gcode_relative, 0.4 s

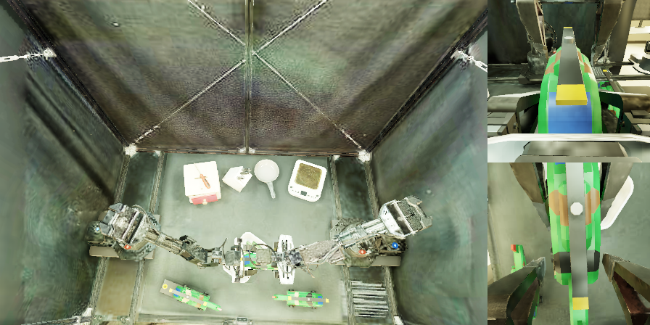R -108 -111 215, 1 34 -94, 100 -1 0, 61. L -106 -67 181, -2 -99 -17, -100 2 -1, 52. Camera -216 -3 1244, 43 1 -90, 3 -100 0

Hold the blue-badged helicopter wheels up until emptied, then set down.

T1 G91 G1 X-1.3 Y-5.0 Z12.0 A0.0 B0.0 C0.0 S62.3
T2 G91 G1 X0.0 Y-0.1 Z0.5 A0.0 B0.0 C0.0 S10.9
